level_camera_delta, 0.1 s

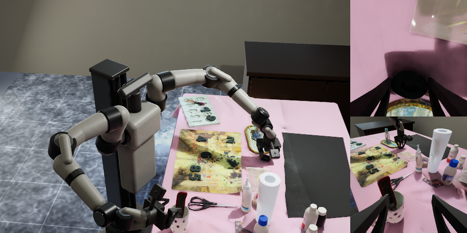R -8 1051 994, 70 27 66, 69 -1 -72, 57. L 432 1267 1510, 0 100 -1, -99 0 -10, 49. Base. Camera 1285, 0 56 83, 100 0 0

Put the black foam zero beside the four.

R500500500500500500501 L494478501500500500493 B500500500
